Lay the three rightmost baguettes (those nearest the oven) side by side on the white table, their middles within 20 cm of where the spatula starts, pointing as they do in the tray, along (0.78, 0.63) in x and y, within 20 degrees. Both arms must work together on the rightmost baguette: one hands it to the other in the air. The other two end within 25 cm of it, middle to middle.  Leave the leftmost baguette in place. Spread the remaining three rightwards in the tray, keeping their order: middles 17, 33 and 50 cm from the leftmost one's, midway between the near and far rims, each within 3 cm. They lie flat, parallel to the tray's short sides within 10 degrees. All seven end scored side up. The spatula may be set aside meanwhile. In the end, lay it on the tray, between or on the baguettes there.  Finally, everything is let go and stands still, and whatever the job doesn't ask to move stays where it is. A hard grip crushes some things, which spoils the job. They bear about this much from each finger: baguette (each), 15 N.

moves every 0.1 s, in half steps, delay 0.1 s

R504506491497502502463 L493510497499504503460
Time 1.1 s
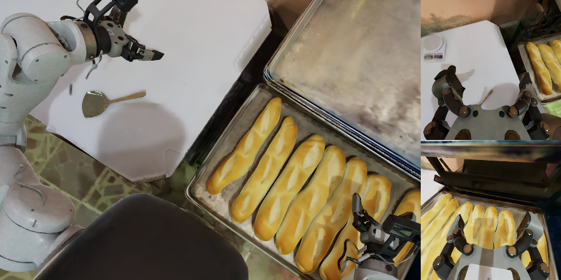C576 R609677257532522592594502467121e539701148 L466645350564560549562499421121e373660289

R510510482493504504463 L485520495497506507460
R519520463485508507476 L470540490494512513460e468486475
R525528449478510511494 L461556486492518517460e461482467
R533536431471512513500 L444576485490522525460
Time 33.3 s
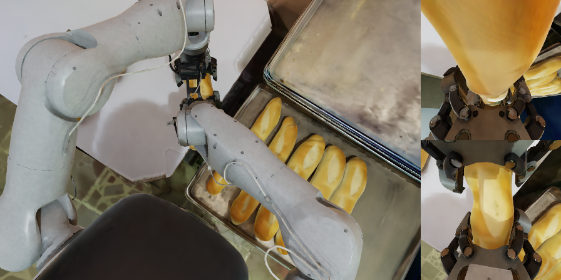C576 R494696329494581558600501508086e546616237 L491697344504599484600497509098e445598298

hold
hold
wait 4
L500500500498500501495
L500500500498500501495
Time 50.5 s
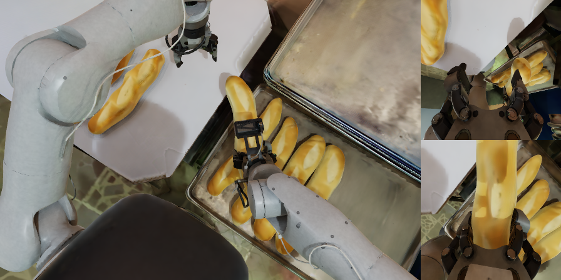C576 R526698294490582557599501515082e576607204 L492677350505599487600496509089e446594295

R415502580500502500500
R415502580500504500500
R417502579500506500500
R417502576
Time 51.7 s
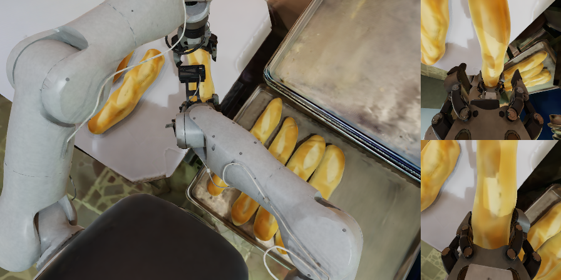C576 R494698327495582557600501507082e545616237 L492677350504599487600497509089e446594295

hold
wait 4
L501508497
L503516493498502501500
L504532488
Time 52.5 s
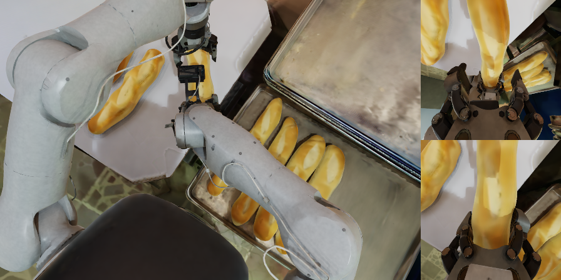C576 R493698327495582557600501507082e545616237 L492678349504599487600497509089e446594295

L507546481496502500500
L505556478495502499500
L505558481
L501554483
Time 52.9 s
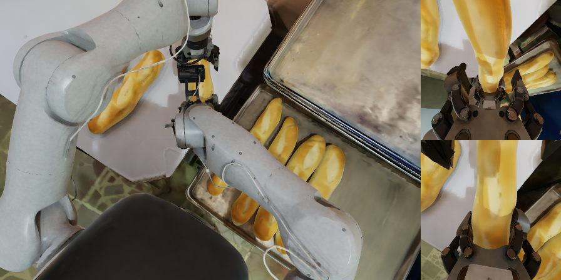C576 R493698327495582557600501507082e545616237 L493687346504599486600497507089e447596296

L500550484
L498544489
L498538492
L498524497
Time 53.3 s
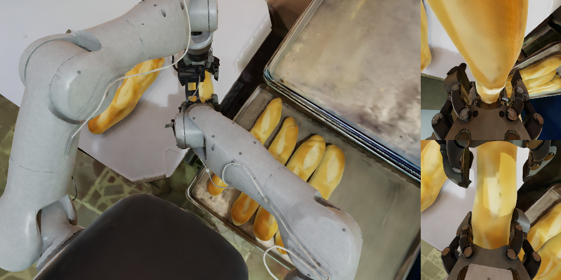C576 R493698327495582557600501507082e545616237 L493696344504599485600497507089e447598297

L499516498
L500508500
hold
hold
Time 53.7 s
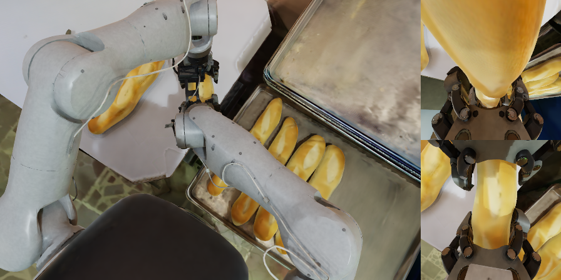C576 R493698327495582557600501507082e545616237 L493699344504599485600497507089e447599298

hold
L500502500498500501495
L500502500498500501495
L499500503500500500490
L500500500500500500490
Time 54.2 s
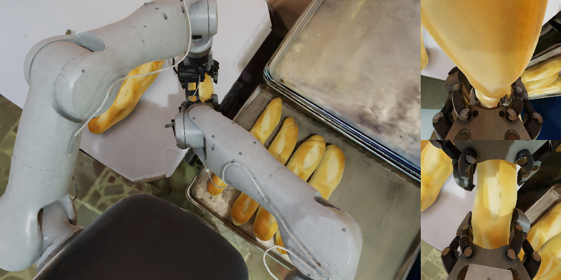C576 R493698327495582557600501507082e545616237 L493699344504599484600497507084e447600298

L500500500500500500490
L500500500500500500490
L500498500500500500490
L500498500500500500490
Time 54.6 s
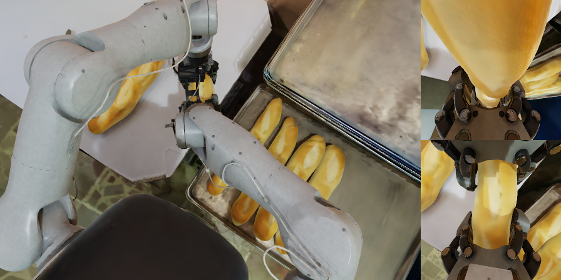C576 R493698327495582557600501507082e545616237 L493699344504599484600497507075e447600298

L500500500500500500490
L500500500500500500495
L502498499500500500495
L502498499500500500495
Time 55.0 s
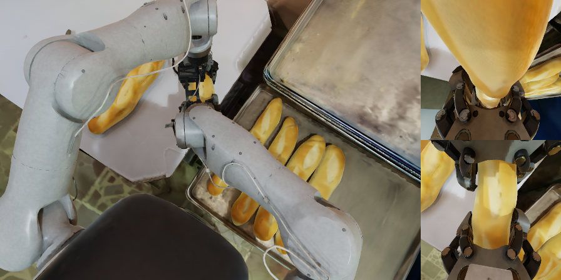C576 R493698327495582557600501507082e545616237 L493699344504599484600497507073e447600298

L502500499500500500505
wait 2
R500500500500500500514
R500500500500500500514
R500500500500500500510
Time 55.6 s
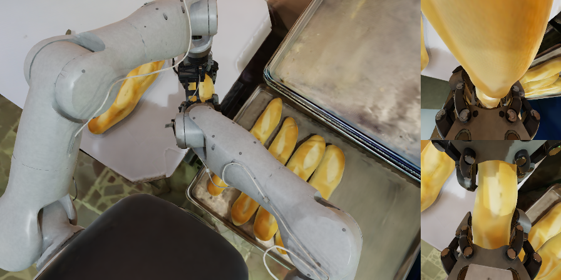C576 R493698327495582557600501507090e545616237 L493699343504599484600497507073e447600298

hold
hold
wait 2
R502492496
R503484493
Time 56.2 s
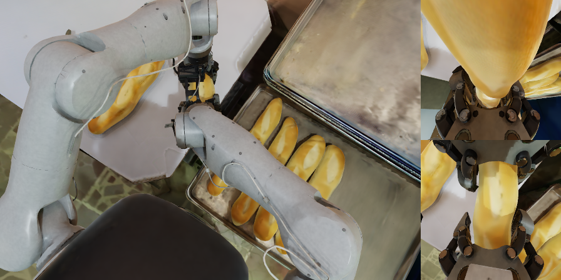C576 R493698327495582557600501507095e545615236 L493699343504599484600497507073e447600298

R503466486
R507452481
R517442466 L490500499500506500500
R528438453e529436455 L480500498500512500500
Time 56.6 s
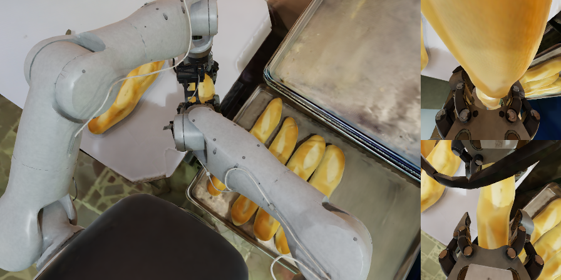C576 R493691323494582557600502508095e548611233 L493699343504599484600497506073e447600298

R545442435e540432438 L457504495498520501500
R561448430 L442506493498528501500
R578468424496504498500 L426506489499536503500
R588480425495506499500 L417506487499542503500
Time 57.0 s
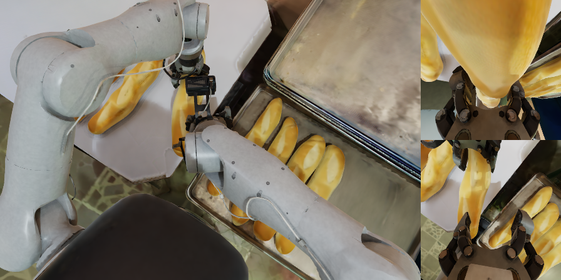C576 R501681310494582556600501508095e556600222 L485700342501599484599497487072e443596298

R605498429491506501500 L413506487499542503500
R613510431488506500500e550478416 L414508489499542503500
R620518436487510498500e543484417 L428516490498536501500
R620518436487510498500 L440526490498528501500e465498507
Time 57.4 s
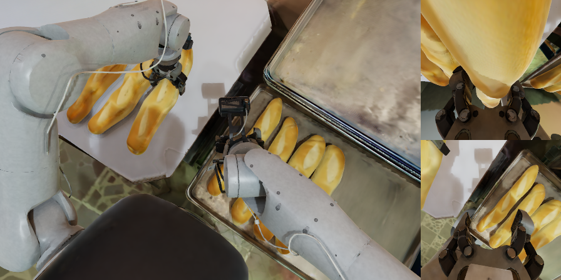C576 R521682295496586550600502505095e568596206 L469702340494599485590499456072e436592297

R618522436486512499500 L460544492498518501500e477514516
R615522435487516501500 L479556492497510499500
R606526436491524501500 L490562492
R600532434491532501500 L491562494
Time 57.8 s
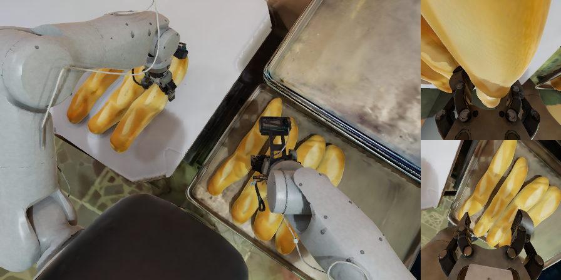C576 R544687281500591542600501496095e575596191 L462710339492599486584499445072e433594300

R594538431492538502500 L495552496
R592540432495546503500 L496544498
R586542434495548503500 L499532498
R583542433495546503500 L499524498
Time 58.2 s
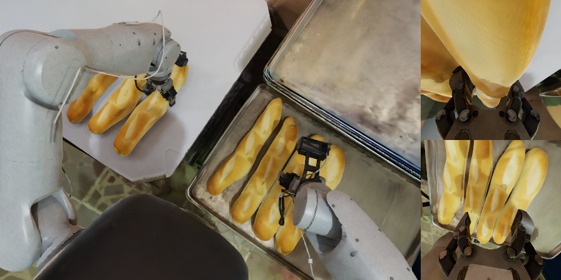C576 R563695267511593536595501468095e581601179 L461720339492599485584499445072e435599303

R573536439497542502500 L500514500
R566532446497536502500 L499510498
R545524463497524502500 L499506498
R531516474498518501500e497494488
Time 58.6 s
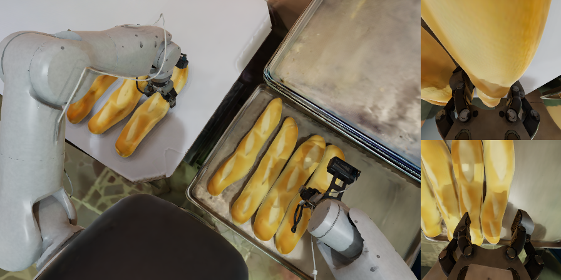C576 R577702256519594529583501444095e584606171 L461723339492599485584498445072e435601303

R516506488500510500500e493488497
R509500495
hold
hold
